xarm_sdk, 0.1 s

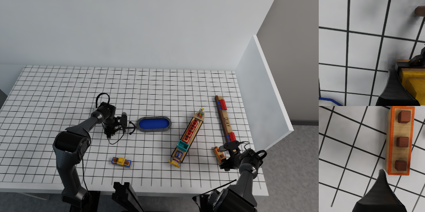R 182 -372 69, 24 8 -97, 33 -94 0, 55. L 348 229 22, -1 8 -100, -99 -11 1, 38. Camera -101 -35 988, 54 0 -84, 3 -100 2
right.set_servo_cartesian([181.5, -372.0, 69.5, -179.9, -14.6, 19.2])
right.set_gripper_position(468)
left.set_servo_cartesian([348.2, 228.9, 21.8, 179.7, 4.6, -83.6])
left.set_gripper_position(320)

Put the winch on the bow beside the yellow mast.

right.set_servo_cartesian([181.7, -371.7, 69.6, -179.9, -14.6, 19.2])
right.set_gripper_position(471)
left.set_servo_cartesian([348.4, 228.7, 33.1, 179.8, 4.5, -83.6])
left.set_gripper_position(213)
